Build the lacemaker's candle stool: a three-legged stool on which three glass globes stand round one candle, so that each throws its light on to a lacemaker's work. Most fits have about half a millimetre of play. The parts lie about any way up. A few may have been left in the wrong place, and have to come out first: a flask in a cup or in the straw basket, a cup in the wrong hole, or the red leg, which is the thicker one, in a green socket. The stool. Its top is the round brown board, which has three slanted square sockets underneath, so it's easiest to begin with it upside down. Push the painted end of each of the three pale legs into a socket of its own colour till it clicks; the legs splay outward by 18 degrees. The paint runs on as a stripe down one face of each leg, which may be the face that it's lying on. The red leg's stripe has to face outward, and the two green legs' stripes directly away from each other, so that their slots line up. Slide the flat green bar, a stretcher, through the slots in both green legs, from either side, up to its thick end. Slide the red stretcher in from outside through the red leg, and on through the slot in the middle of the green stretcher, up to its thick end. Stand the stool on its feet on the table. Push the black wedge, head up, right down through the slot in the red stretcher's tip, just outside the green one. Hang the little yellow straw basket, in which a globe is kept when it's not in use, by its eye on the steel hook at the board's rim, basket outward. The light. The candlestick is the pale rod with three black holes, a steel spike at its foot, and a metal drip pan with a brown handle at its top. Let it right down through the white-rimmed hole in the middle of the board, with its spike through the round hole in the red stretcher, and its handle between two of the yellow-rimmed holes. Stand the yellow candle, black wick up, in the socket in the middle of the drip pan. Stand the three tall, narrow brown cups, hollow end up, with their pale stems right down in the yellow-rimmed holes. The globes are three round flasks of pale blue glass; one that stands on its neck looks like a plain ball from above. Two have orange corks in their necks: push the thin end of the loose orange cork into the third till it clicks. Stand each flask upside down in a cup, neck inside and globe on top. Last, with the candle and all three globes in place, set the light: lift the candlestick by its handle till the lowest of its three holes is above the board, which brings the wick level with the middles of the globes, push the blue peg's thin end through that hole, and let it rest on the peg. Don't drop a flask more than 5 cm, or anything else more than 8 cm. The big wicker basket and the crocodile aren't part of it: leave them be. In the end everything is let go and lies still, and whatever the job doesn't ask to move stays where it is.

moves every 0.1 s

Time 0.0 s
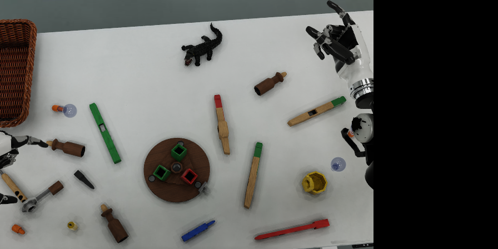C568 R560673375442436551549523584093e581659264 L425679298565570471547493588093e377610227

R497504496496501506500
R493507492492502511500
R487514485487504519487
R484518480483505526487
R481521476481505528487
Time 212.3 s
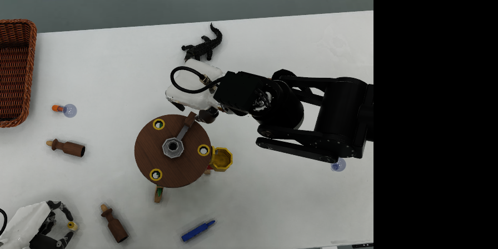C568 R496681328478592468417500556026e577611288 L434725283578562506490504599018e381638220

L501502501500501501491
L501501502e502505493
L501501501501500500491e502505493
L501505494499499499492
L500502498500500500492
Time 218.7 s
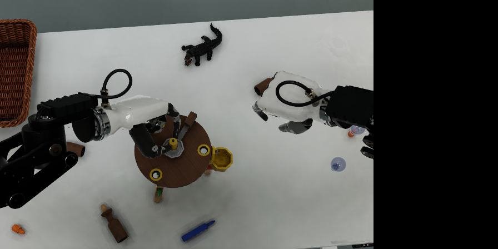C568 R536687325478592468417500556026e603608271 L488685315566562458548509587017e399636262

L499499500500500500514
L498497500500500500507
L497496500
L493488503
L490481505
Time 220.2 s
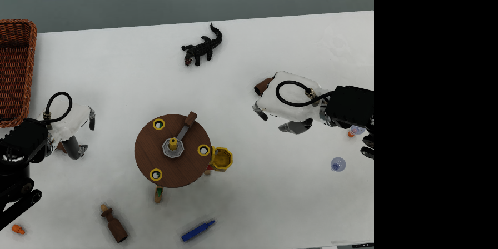C568 R536687325478592468417500556026e603608271 L440711327531595493522500598036e390635252

L459527500505496513500
L470521499503497510500
L486510500502499505500
L497503499
hold
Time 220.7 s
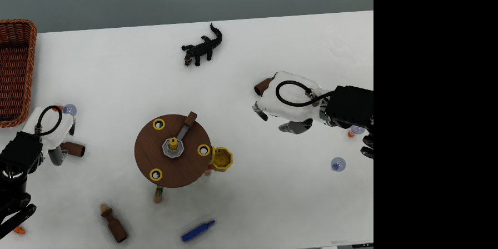C568 R536687325478592468417500556026e603608271 L430718327520598498519499598036e390637250

hold
L499504500
L499508500
L499510499
L500507500
L500507500
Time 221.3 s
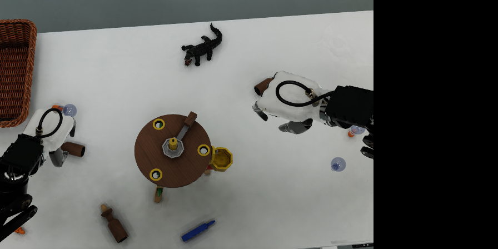C568 R536687325478592468417500556026e603608271 L429721327520598498519498598036e391639250

L499507500
L499508499
L499507500
L500506500
L500505500
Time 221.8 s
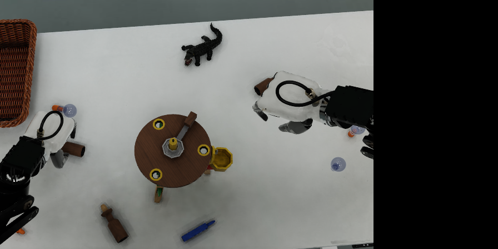C568 R536687325478592468417500556026e603608271 L429724327520598498519498598037e392640251

L500505500
L499505500
L500503499
L500503499
L500504500
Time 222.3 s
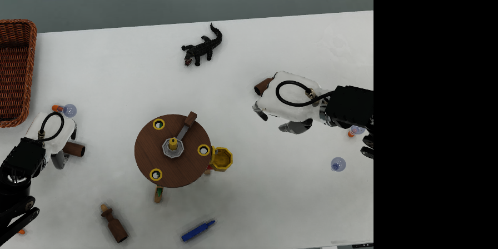C568 R536687325478592468417500556026e603608271 L429726327520598498519498598037e393641251

L499505500
L499505500
L500504500
L500504500
L500504500
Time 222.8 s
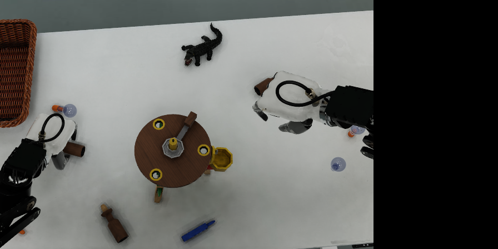C568 R536687325478592468417500556026e603608271 L428727327520598498519498598037e393642251

L500503500500500500486
L500502500500500500486
L500502500500500500489
L500502501500500500494
L501501500500500500478
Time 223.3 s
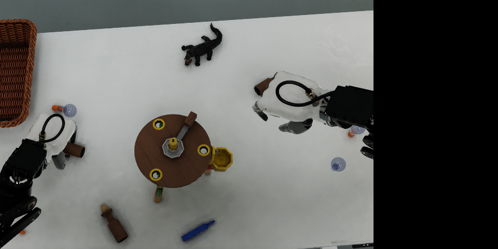C568 R536687325478592468417500556026e603608271 L428728328520598498519498598024e394643251

L500501500499500500479
L500501499499500500481
L500501499500500500481
L500501499500500500481
hold
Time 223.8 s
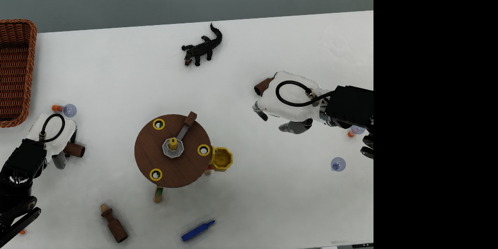C568 R536687325478592468417500556026e603608271 L428728328520598498519498598023e394642251

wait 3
L500494499
L500487499
L505473502499499495490
L509463503499498491490
L518456504499498483490
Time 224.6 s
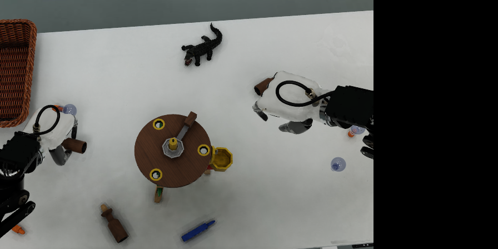C568 R536687325478592468417500556026e603608271 L433717327531595496517499598023e390638250

L526453502497497476490
L529454502496497473490
L532457502496497471490
L534461501496496470490
L535464499495496470490
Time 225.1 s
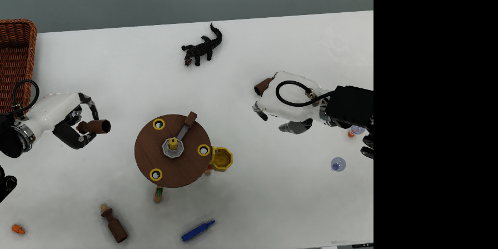C568 R536687325478592468417500556026e603608271 L450694328576565494510499600023e387636246

L536467499495496469490
L538469499495497469490
L538473500495497469490
L538475501495496469490
L537480500495496470490
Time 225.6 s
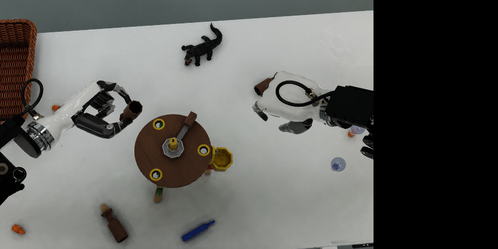C568 R536687325478592468417500556026e603608271 L470678329599512496503504600023e391644245

L537482499495497470490
L529488500496497477490
L522492500497498484490
L510495501498499491490
L503498501499500497490
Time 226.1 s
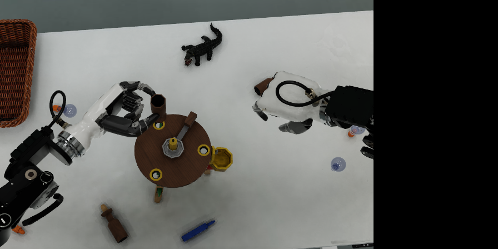C568 R536687325478592468417500556026e603608271 L481673328598482499502509600023e399654245

L499499501
L500498501
L499498502
L499498502
L499498502
L500498501
L500498501
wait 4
L499503501
L498508501
L498508501499500500490
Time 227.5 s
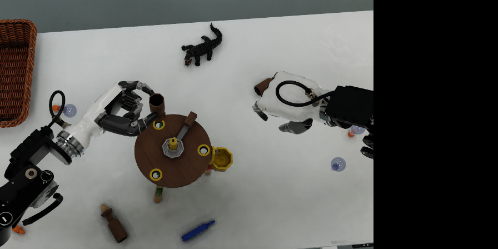C568 R536687325478592468417500556027e603608271 L480674329598481500502509600023e399654245

L499508500
L499509500498501500490
L499510499
L499507500
L500507500
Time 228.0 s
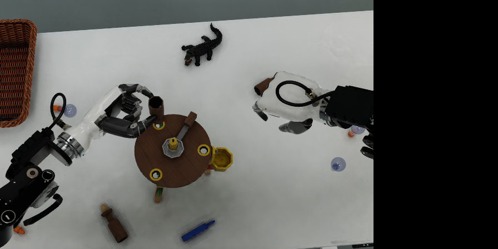C568 R536687325478592468417500556027e603608271 L480678329598481499503510599023e400655246

L500508499
L501507499
L500506499
L500506499
L500506499
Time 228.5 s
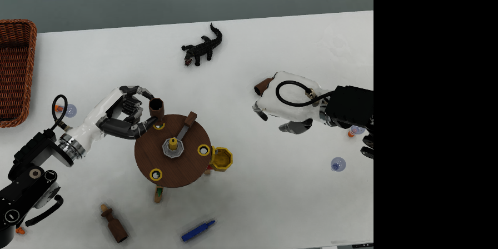C568 R536687325478592468417500556027e603608271 L480680329598481499503510599023e401656246

L500506498
L500506498
L500507499
L500506499
L500505499
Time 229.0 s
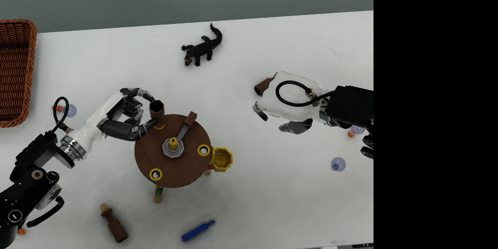C568 R536687325478592468417500556027e603608271 L480682329598481499503510599023e402656246

L500506499
L500507499
L499507499
L499507499
L500505499
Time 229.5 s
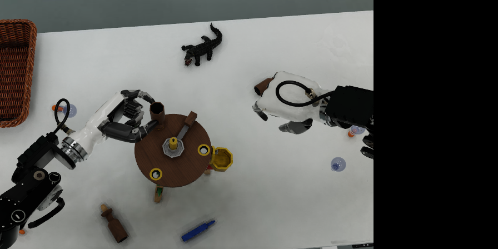C568 R536687325478592468417500556027e603608271 L480683329598481499503510599023e403657246

L500503499
L500502499
L500502499
L500502499
L500502499
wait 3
R500508509503503497500 L499501500500500500514
R500516517505506495500 L499500500500500500507
R498529527508509491506 L499499499500500500520
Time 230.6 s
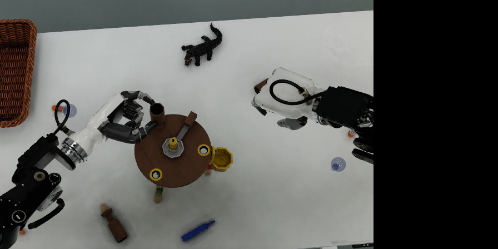C568 R536691331482595476421501562027e599611275 L480684329598481499503511599027e403657246

R497538537511512488506 L499499499500500500518
R493543539511513488509 L497499499500500500509
R492544539512513488508 L496499499
R492544538512512488507 L487497500
R491544536511512488506 L478494501
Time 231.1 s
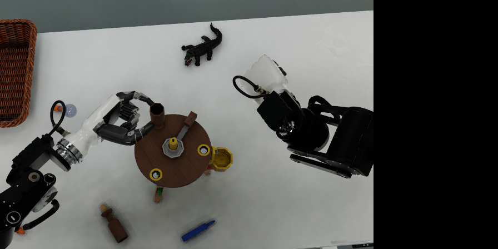C568 R536712354501600502440500580036e579628285 L477683328598481499503511599037e401656245

R492534528508510490500 L475495502
R491526518505506493500 L477497501
R496513510503503497500e479519495 L486498501
R496505501e495509497 L494499501
L498499501
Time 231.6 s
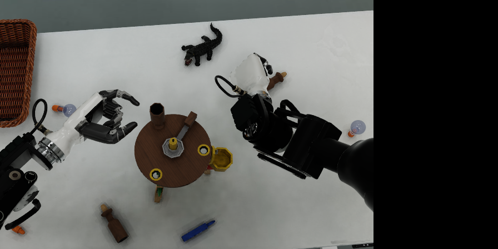C568 R534720361510599508447499585037e564640285 L470683328598482499503511599037e398654244

L499498501
L499498501
L499498501
L499498501
L499498501
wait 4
R504505502
R507510504500499500500
R508513504
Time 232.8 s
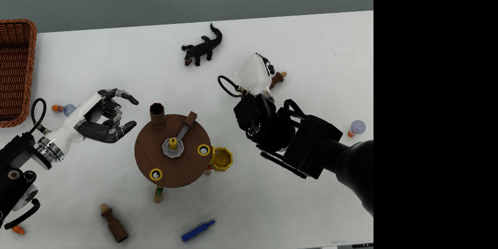C568 R536723362510599508446498584037e564642284 L469682329598481499503511599037e398654244

R507512504
R506510503
R504507502
R503506502
R503506503
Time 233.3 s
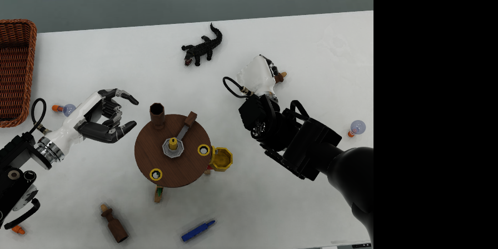C568 R538727364510599508446499584037e561645283 L469682329598481499503511599037e398654244

R504506502
R502504501
R500503502500499500487
R499502502500499500487
R500501501500500500488
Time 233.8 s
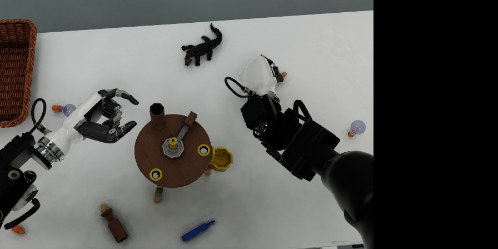C568 R539729364510599508446499584027e558647282 L469682329598481499503511599037e398654244

R499501501500500500493
R499500501500500500478
R499500500500500500480
R499500500500500500481
R499500500500500500481
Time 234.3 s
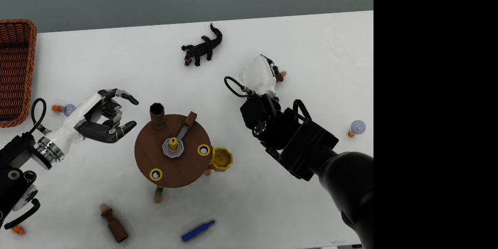C568 R539729365510599508446499584024e558647282 L469682329598481499503511599037e398654244

hold
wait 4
R500493500
R500486500
R500472497497501504490
R498462491493503507490
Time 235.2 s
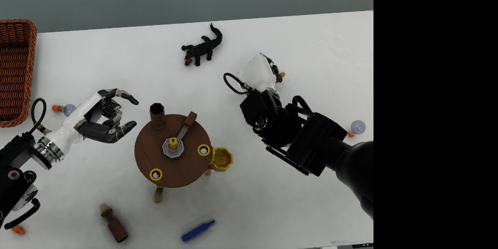C568 R537722362506600502447502585024e565640284 L469682329598481499503511599037e398654244

R493454483488505512490
R487453475483506517490
R482453471481505521490
R479454470480504523490
R477456469481503524490
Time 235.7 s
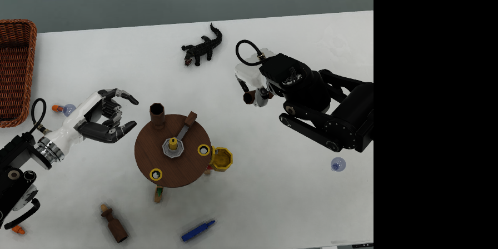C568 R527700345470590468451515586024e582625285 L469682329598481499503511599037e398654244

R476458469482502525490
R474460468483500526490
R474461469484500527490
R475464469485498527490
R475466469486497528490
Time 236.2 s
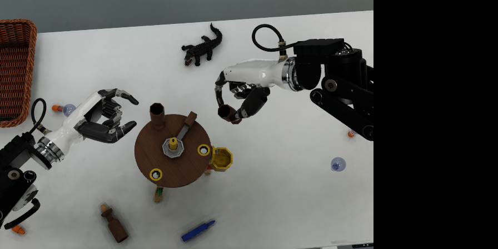C568 R511679327434550443441514580024e592623280 L469682329598481499503511599037e398654244

R477470469487496528490
R480473470488496527490
R486481477491497521490
R490489484494497515490e502516493
R495495492497499507490
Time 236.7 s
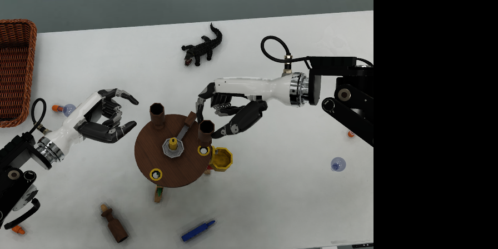C568 R502668315427512433433503574024e595629276 L469682329598481499503511599037e398654244

R499501498
hold
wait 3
R501504501
R501508501
R500512500500500499490
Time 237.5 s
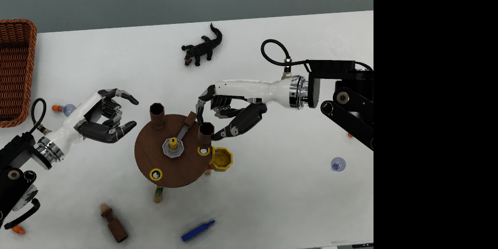C568 R503670315426512433433502574024e595631275 L469682329598481499503511599037e398654244

R500514500
R500513500
R500511499
R499509499
R499509500
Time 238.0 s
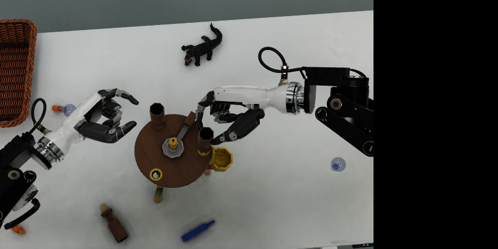C568 R503676315427512433433503574024e594633276 L469682329598481499503511599037e398654244

R500508500
R500506500
R500507500
R500508500
R500506499
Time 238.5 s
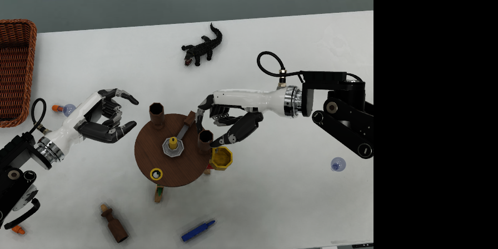C568 R503679315427512433433503574024e593635276 L469682329598481499503511599037e398654244

R500502499
hold
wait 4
R500501500500499499514 L496500498497498494500
R501501500500499499507 L491499496494496489500
R501500500500500499520 L485502493489493482500
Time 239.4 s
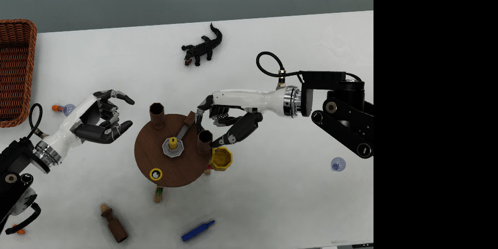C568 R503679315427512433433503574028e593635276 L467680328595469505500516599037e398655241

R502499499500500500518 L480502491486490475500
R502497500500500500510 L480506488484489473500
R503496502 L480507487483489472500
R508489508 L481509487483489472500
R513483513 L481510487483490473500
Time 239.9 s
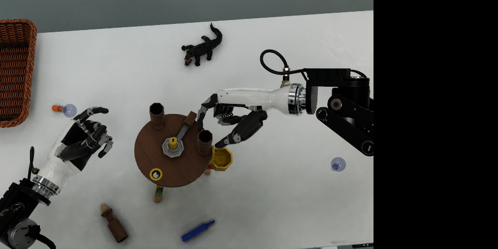C568 R505678316427512432432504574038e594633276 L455681324564433537496545589037e400661229

R513482515 L482512487482490473500
R511484513 L481513488482490473500
R506490508 L483515486482490472500
R502495504 L484515486483489472500
R500497501 L486518485482490473500
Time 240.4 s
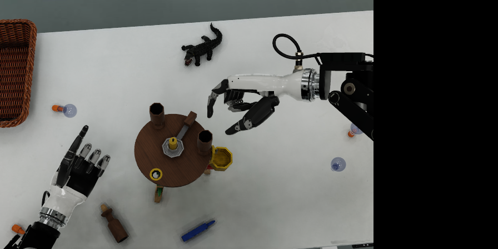C568 R509673320427513433433504574038e594630276 L444687319516428568511570571037e403664216

R500497501 L487519484482490473500
R500497501 L488520483482490473500
R500498501 L491521483482490472500
L493521482483490472500
L496521480483491472500
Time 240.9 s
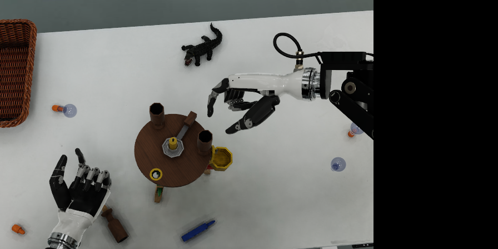C568 R509673320427513433433504574038e594630276 L438696311470458586538577551037e407664204

L498522479483491472500
L500521479483490473500
L503521478483490472500
L506520477483490472500
L509520476484490472500
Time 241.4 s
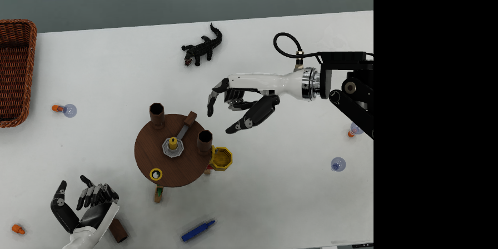C568 R509673320427513433433504574038e594630276 L438707301444508583568563539037e412663194

L510519476484489472500e509497485
L513518476484489472500e509497486
L516515477485490472500
L518514476485489471500
L520513476485489471500
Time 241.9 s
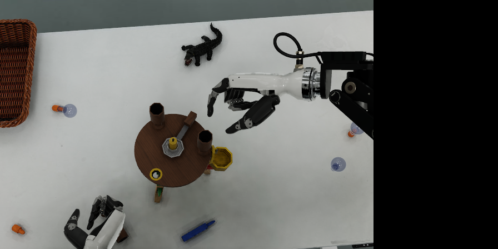C568 R509673320427513433433504574038e594630276 L445716289448560561585532541038e417662187

L522511477486488472500
L524509477486488472500
L527507478486488472500e507497492
L527505479487488473500e504497494
L519503485490491480500
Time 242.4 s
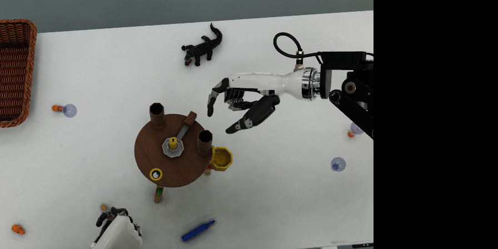C568 R509673320427513433433504574038e594630276 L458719278477592533583500556038e422661182

L514503489493494486500
L508501494497497493500
L503501497
hold
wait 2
L500504502
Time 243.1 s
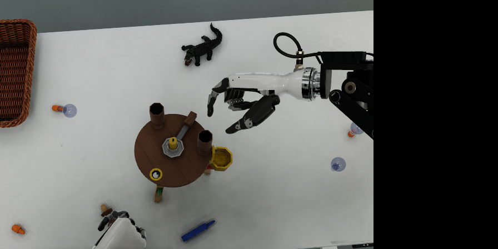C568 R509673320427513433433504574038e594630276 L460720276485595528580495559038e424661181

L498507504
L497508506
L498505504
L498504504
L498505504e493503507
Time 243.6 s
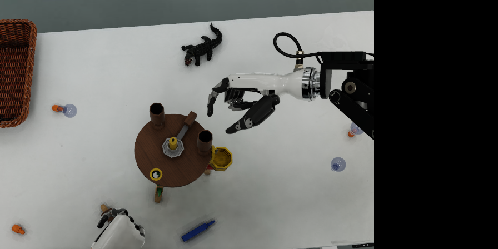C568 R509673320427513433433504574038e594630276 L459723278485595528580495560038e424662183

L498505505e493503507
L496505504
L497505503
L498504503
L498504503
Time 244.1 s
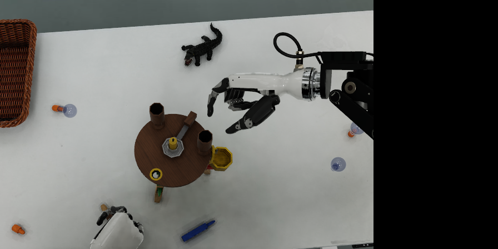C568 R509673320427513433433504574038e594630276 L458725280485595528580495559038e422663185

L498503503
L499502502
L499502502
L499503502
L499503503
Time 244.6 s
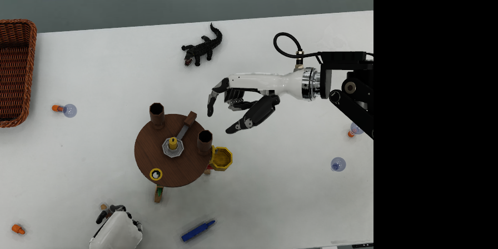C568 R509673320427513433433504574038e594630276 L458727281484595528580496559038e422664186

L499503503
L498503503
L498503503
L499502502
L500502502500500500485
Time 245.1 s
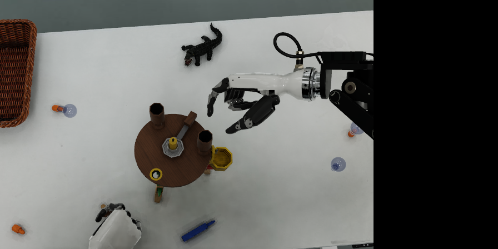C568 R509673320427513433433504574038e594630276 L457728282484595528580496559036e422664187

L500502502500500500485
L501501502500500500488
L501501501500500500494
L500501500500500500478
L500501500500500500480
